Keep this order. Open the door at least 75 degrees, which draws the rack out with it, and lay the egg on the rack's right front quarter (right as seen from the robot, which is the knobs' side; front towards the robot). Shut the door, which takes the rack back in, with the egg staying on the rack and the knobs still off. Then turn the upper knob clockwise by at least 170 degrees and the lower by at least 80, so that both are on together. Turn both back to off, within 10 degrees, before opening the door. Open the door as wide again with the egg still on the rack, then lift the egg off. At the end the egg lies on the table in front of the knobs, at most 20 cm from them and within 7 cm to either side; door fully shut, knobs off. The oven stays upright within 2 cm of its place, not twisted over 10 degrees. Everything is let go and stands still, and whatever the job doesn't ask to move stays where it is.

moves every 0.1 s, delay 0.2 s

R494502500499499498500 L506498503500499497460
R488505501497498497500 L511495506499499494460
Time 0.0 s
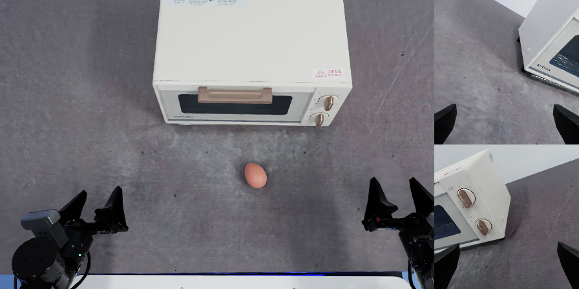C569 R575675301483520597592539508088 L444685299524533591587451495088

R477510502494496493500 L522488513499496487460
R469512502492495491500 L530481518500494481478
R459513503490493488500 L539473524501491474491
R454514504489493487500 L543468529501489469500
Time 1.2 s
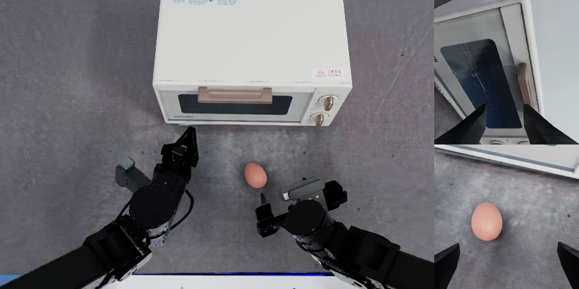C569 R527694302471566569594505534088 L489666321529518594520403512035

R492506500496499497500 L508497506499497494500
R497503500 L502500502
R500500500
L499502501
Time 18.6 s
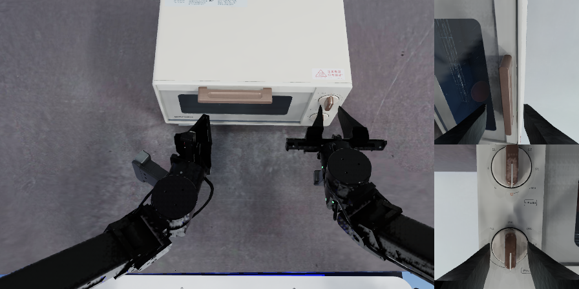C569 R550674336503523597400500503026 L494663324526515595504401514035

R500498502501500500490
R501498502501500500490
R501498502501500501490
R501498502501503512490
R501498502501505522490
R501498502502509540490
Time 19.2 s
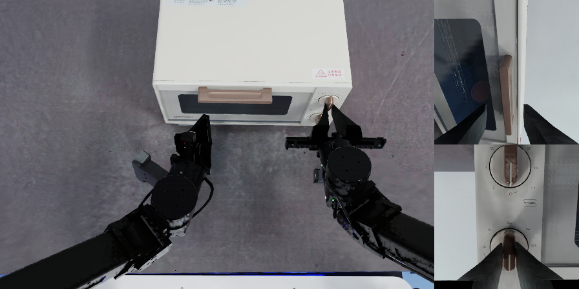C569 R550674337503523597400499503011 L494663324527515595504401514035

R501498502502511552490
R501498502502514562490
R501498502502515567490
R501498502503516570490
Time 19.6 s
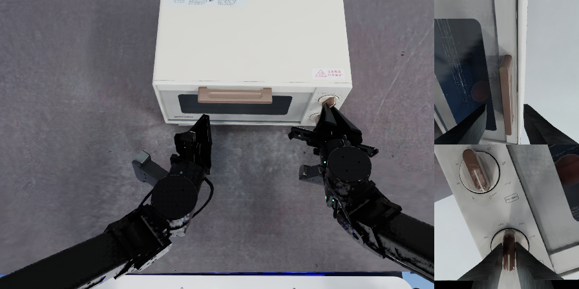C569 R550674337501523597412454512012 L494663324527515595504401514035

R501499502503516571490
R501499502502516571490
R501499502502516571490
R501499502502516571490
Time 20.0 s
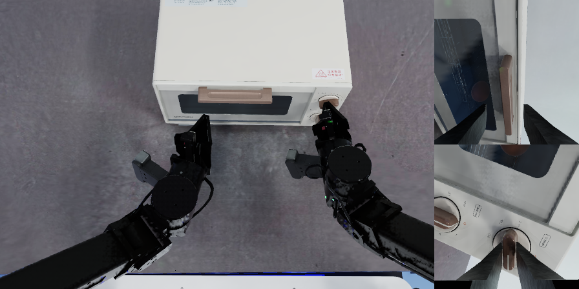C569 R549673337500523597477405522012 L494663324527515595504401514035

R501500502502516571490
R501500502502516571490
R501500502502516571490
R502500502501515567490
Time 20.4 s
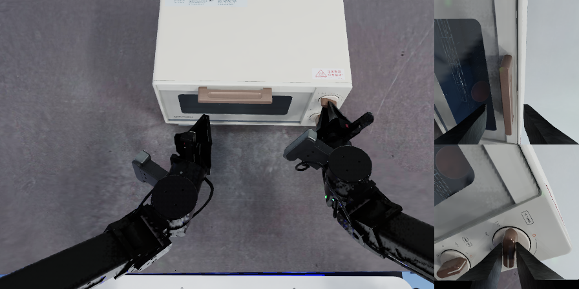C569 R550673337501522598559421517012 L494663324527515595504401514035

R501500502501514563490
R501501503501511549490
R501501503501508538490
R501503498499505521521
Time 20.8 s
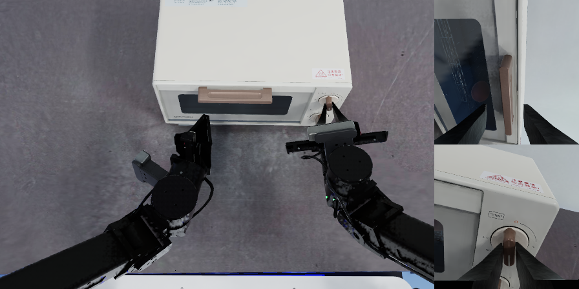C569 R550673337502522598599485502011 L494663324527515595504401514035

R501506493497502510521
R501516489494500501517
R500523489492500498500
R499535494490499496500
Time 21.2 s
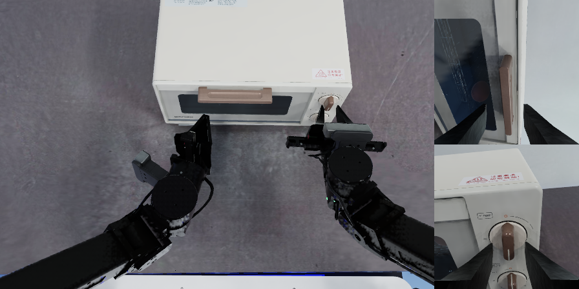C569 R551674335502524597600509496030 L494663324527515595504401514035

R500542500489499495500
R501535506492499496500
R501521510497499498500
R501509512
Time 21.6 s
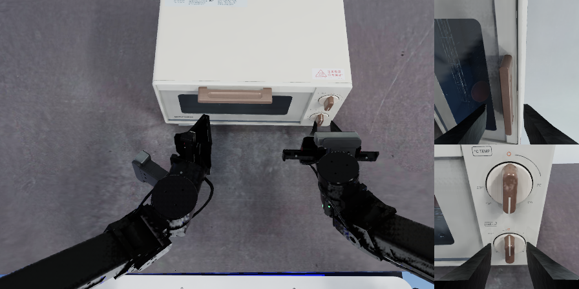C569 R550687333501537593600502498031 L494663324527515595504401514035

R500504512501500500500
R500500509501500500469
R500499504501500500469
R500498502501500501482
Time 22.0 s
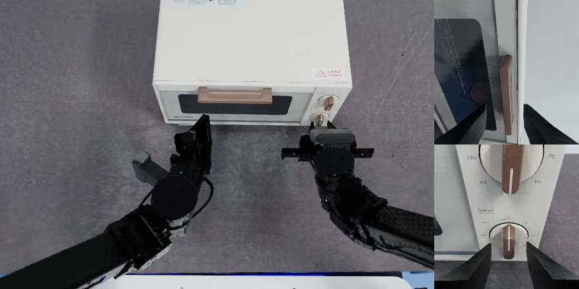C569 R550692336501539592600500499025 L494663324527515595504401514035

R500498502501501501490
R500498502501501501490
R500498502501501501490
R500498502501505512490
R500498502501509522490
R500498502502517541490
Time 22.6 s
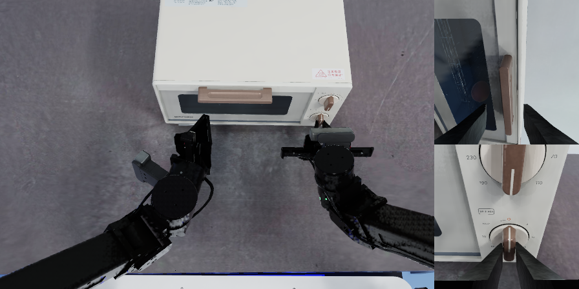C569 R550693337501539592600502498011 L494663324527515595504401514035

R501498502502522554490
R501498502503526562490
R501498502503528566490
R502498502503528565490
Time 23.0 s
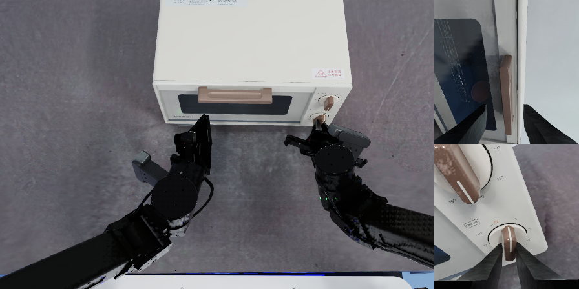C569 R550693337501539592586547480012 L494663324527515595504401514035

R502499502502527563490
R502499502502522550490
R503500502501517537490
R503500502501510520490
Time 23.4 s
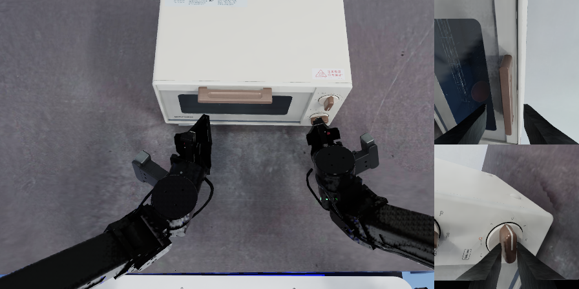C569 R550692337501539592522590462014 L494663324527515595504401514035

R503500502501505509490
R503500502501503503490
R503500502
R503500502
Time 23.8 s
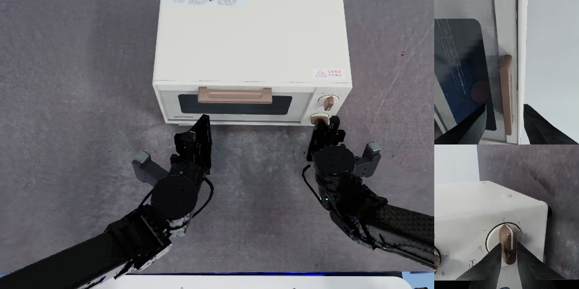C569 R550692337501539592497592461014 L494663324527515595505401514035

R503500502
R503500502
R503500502
R503500502
R503500502
R503500502
R503500502
R503500502
R503500502500497489490
R503500502500492478490
R502500502499484458490
R502500502499478444490
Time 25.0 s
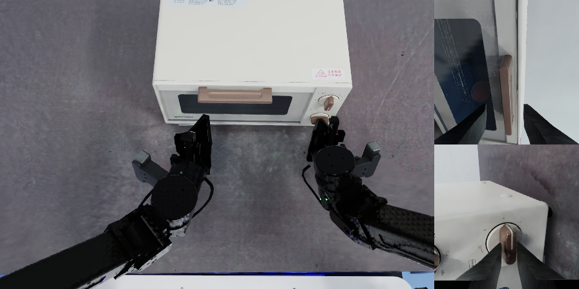C569 R550692337501538592502592462014 L494663324527515595505401514035

R502500502498475435490
R502499502498474432490
R502499502498474433490
R502499503498474435490
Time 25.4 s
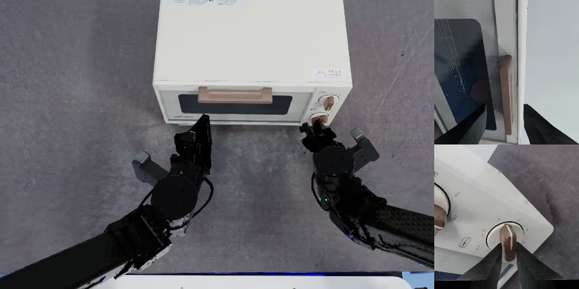C569 R550693336501538592566569470013 L494663324527515595505401514035

R501498503499479449490
R501498503499484462490
R501495500501492480521
R500491496502497492521
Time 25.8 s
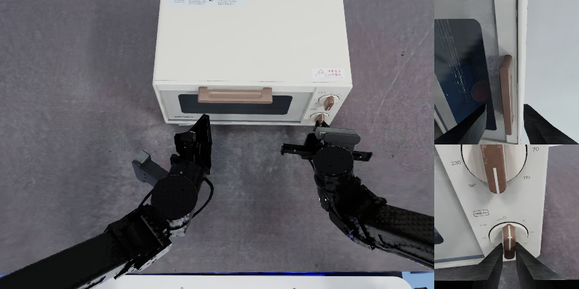C569 R550693336502539592600508495011 L494663324527515595505401514035

R500484492503500500517
R500482489504501502500
R502471491508503505500
R502460494511503507500
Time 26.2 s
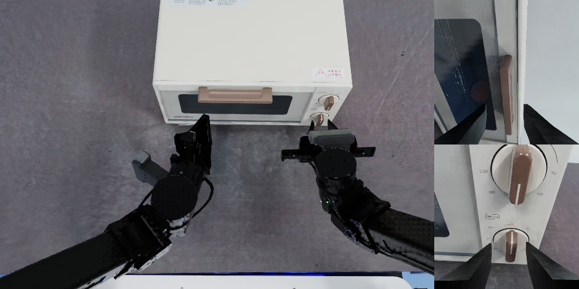C569 R550688335500536593600497501031 L494663324527515595505401514035

R502461502511503507500
R502471507508502505500
R501484512505501502500
R501490514503501501500
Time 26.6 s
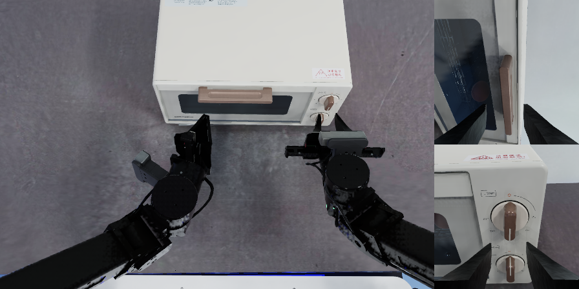C569 R550676334501525597600504498031 L494663324527515595505401514035

R499495509502500500470
R499497504501500500469
R499497501501499501482
R500498501500500500490
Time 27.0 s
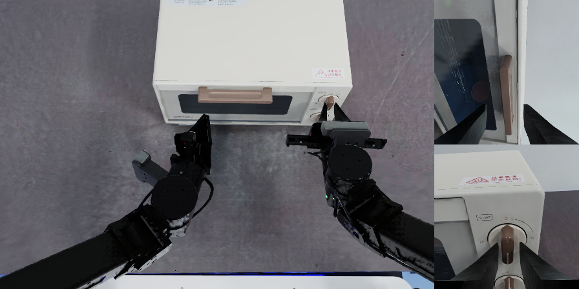C569 R551674337502522598600505497015 L494663324527515595505401514035

R500498501501500500490
R500498501501500500490
R500498501500497490490
R499497501500495480490
R500498501499492462490
R500498501499489449490
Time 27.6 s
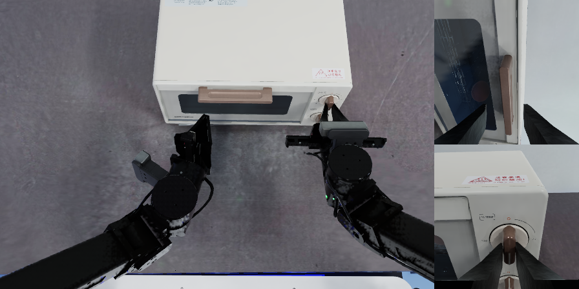C569 R550673337502522598600499498012 L494663324527515595505401514035

R499498501498486439490
R499498501498485434490
R500498501498485431490
R499498501498485431490
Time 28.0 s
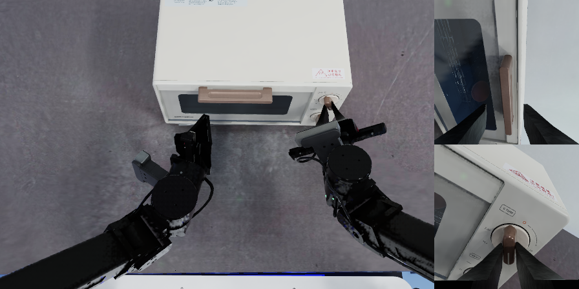C569 R551673337502522597581442512012 L494663324527515595505401514035

R499498501498485431490
R499499501498485431490
R499499501498484431490
R499499501498484432490
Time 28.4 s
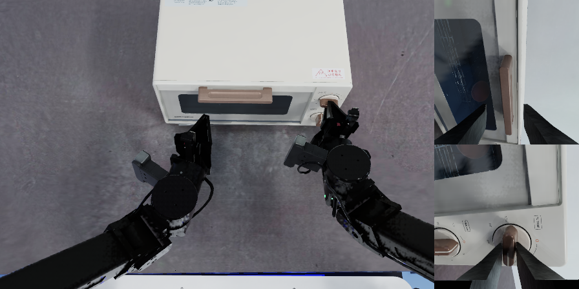C569 R550673337503523597507403522013 L494663324527515595505401514035

R499500501497484432490
R499500501497484432490
R499500501497485435490
R499501501498486439490
